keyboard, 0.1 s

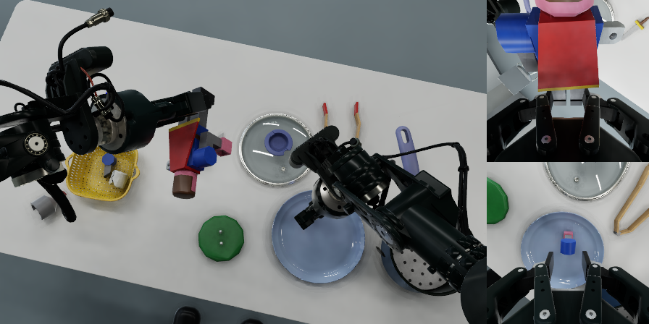R 145 863 161, -4 100 4, 80 1 59, 43. L -75 642 272, 55 70 45, -79 61 1, 43. Camera 992, 0 96 28, 100 0 0

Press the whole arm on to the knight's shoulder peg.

R> d1 f2 L> x43
